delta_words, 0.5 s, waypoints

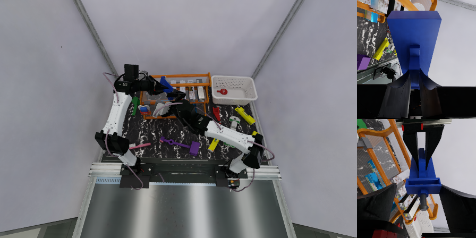R -41 598 471, -56 14 82, 34 -87 37, 84. L -77 591 524, 78 45 43, 32 -88 34, 14. Camera 975, -1 87 49, 100 1 0

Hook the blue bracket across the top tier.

R left 6 down 4 away 14 tipnear 1 tipleft 1 close 1 L right 0 close 14
